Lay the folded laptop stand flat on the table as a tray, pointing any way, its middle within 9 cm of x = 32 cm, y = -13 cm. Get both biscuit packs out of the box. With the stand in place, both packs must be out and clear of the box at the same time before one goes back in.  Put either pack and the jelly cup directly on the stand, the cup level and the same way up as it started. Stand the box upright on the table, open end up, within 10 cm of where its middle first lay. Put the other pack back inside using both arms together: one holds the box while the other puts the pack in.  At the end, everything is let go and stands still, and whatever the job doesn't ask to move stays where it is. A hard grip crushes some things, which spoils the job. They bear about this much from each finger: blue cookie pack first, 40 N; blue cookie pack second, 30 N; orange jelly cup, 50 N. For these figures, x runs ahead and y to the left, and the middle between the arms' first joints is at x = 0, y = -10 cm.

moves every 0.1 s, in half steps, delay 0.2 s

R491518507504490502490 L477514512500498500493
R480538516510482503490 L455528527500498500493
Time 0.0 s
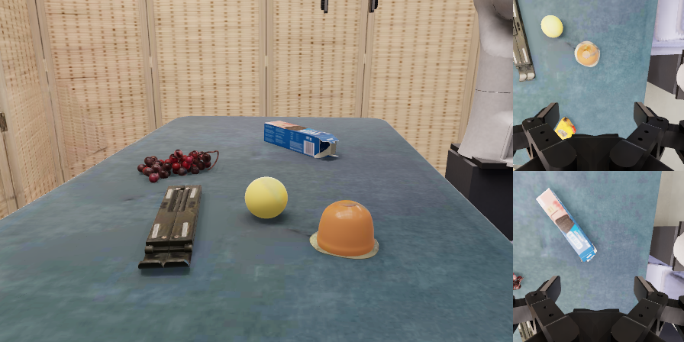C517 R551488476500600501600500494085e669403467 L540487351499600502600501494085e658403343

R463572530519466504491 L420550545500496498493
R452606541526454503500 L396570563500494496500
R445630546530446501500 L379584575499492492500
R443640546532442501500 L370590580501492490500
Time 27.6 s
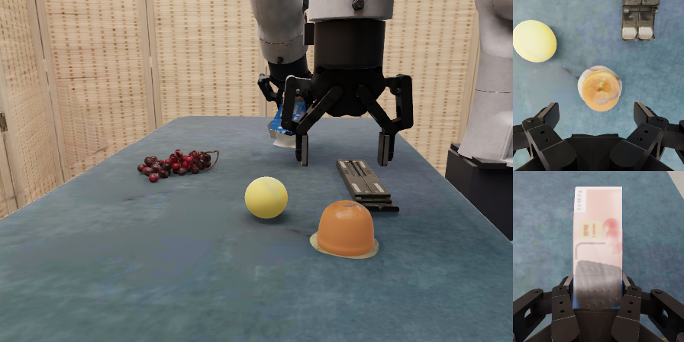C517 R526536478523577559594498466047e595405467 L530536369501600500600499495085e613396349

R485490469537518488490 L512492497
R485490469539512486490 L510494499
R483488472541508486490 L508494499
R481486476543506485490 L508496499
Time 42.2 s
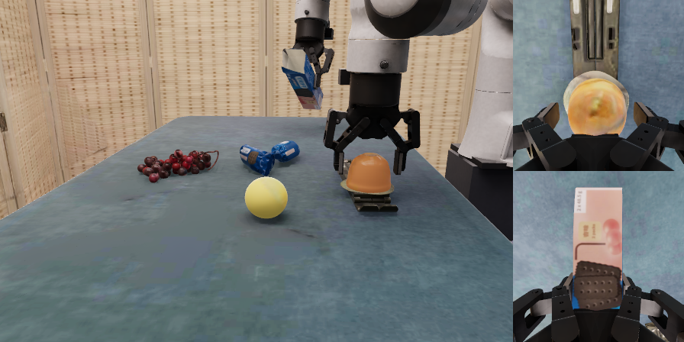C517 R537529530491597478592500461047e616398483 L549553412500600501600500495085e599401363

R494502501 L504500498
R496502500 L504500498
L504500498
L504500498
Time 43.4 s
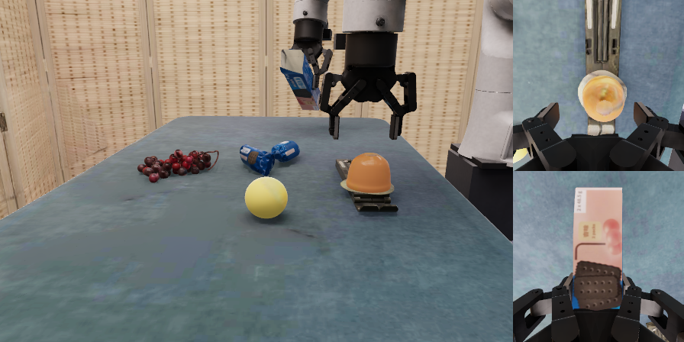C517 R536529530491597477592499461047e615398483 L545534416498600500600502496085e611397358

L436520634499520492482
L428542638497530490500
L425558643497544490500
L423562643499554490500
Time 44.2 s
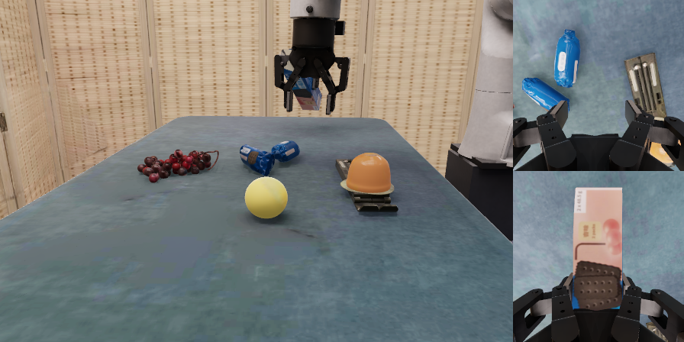C517 R536529530491597477592499461047e615398483 L526534451497600500592503460066e590408371

L467530564499530494500
L480522538499518494500
L492516521500510496500
L497512512500508496500
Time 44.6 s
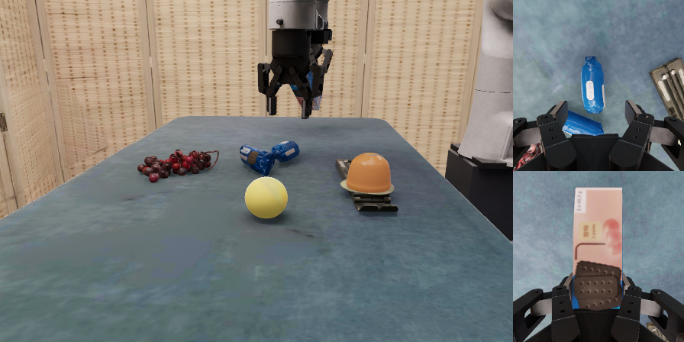C517 R536529530491597477592499461047e615398483 L520537462498600500584501446066e581415377

L499510508500506496500
L501510508500506496500
L501510508500506496500
L501510508500506496500
L501510508500506496500
L501510508500506496500
L501510508
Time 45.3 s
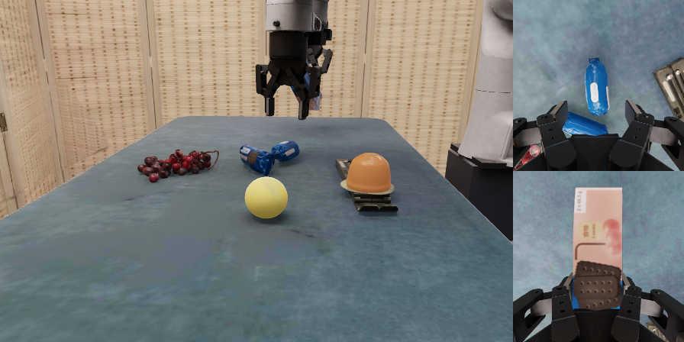C517 R536529530491597477592499461047e615398483 L519537462498600500584501445066e580416378

L499510508
L498508504
L496506502
L498504500
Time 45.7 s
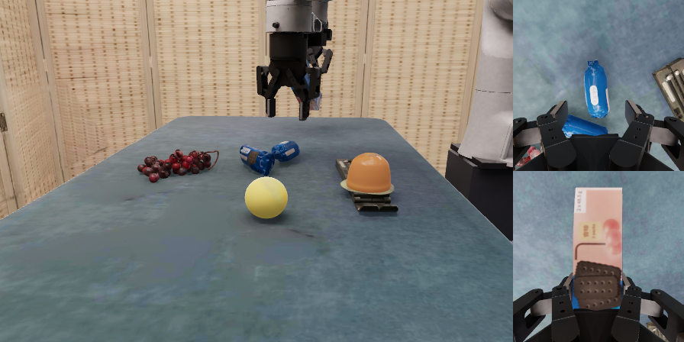C517 R536529530491597477592499461047e615398483 L520538463500600500582500443066e579417378

hold
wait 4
L498528500500496500500
L498552498500490500500
L498550500502490500500
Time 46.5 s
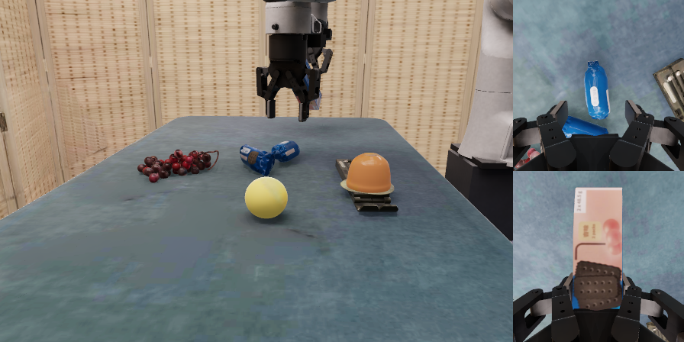C517 R536529530491597477592500461047e615398483 L520539463500600500582500443066e578418379

L496558504502488500500
L494554505504486502500
L493550507502486504500
L493540507503488506500
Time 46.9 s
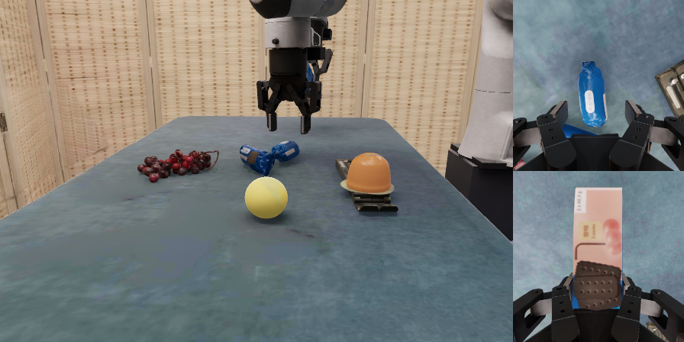C517 R536529530491597477592500461047e615398483 L521547462502600499584497446066e575421380

L493534507503490506500
L493526509503492506500
L493522509503492506500
L493516509503492506500
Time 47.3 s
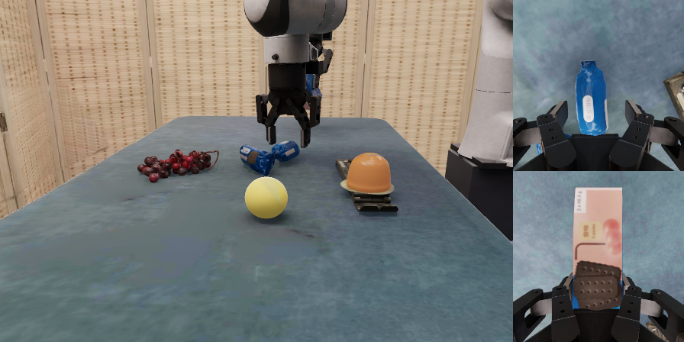C517 R536529530491597477592499461047e615398483 L520553462503600499585497448066e573424381

L493516509503494506500
L495516509503494506500
L495518509503494506500
L495518509503494506500
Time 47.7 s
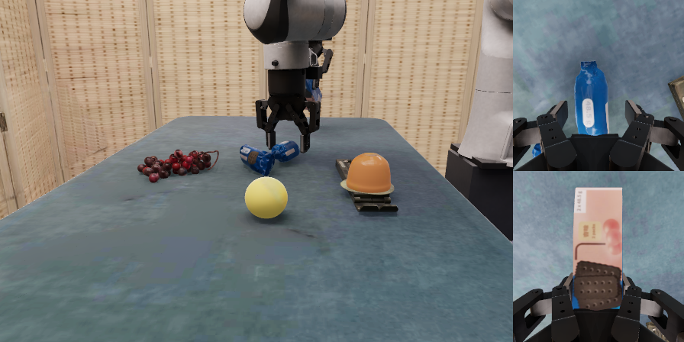C517 R536529530491597477592500461047e615398483 L520555462503600499586497448066e572425382

L493514509503494506500
L493508509503494506500
L493504509503494506500
L493502507503494508500
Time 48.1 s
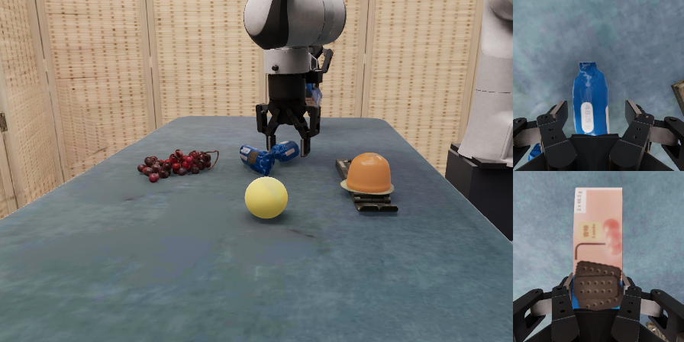C517 R536529530491597477592500461047e615398483 L520557462503600499586497449066e572426383

L493502507503494508500
L495502507501494506500
L497502506501494506500
L497502506501494506500
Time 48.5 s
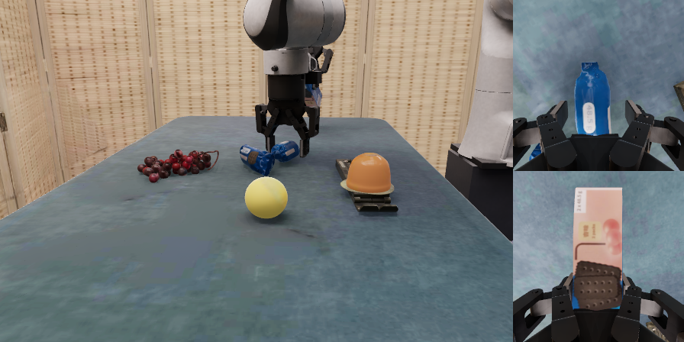C517 R536529530491597477592500461047e615398483 L520557463503600499586498449066e572426383

L496502504501494506500
L494502505503494506500
L494502505503494506471
L494500505503494506471
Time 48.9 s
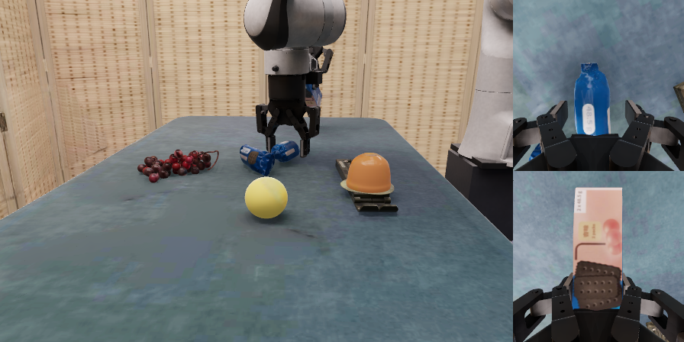C517 R536529530491597477592500461047e615398483 L520557463502600499586498449066e572426383

L494500505503494506471
L494500505503494506486
L496502504503496506500
L496502504500496504500
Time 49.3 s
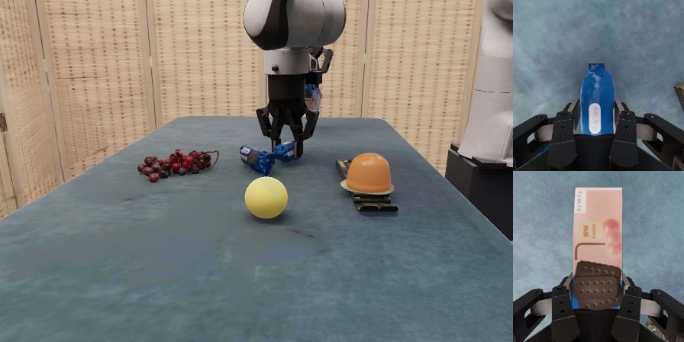C517 R536529530491597477592500461047e615398483 L520557463502600499586498449037e572426383

hold
hold
hold
hold
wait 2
